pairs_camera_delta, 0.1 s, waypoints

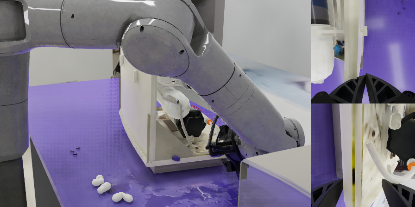R 177 115 1002, -21 19 96, -14 -98 16, 48. L -112 -195 1181, -3 95 32, -97 6 -24, 10. Camera 468, 1 -95 -31

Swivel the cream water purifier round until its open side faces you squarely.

R: position x=-1 y=+0 z=-2 rotation rx=+0.1 ry=+0.2 rz=-0.4 grip=-4 | L: position x=+2 y=-1 z=+2 rotation rx=+0.1 ry=-0.1 rz=-0.3 grip=-10
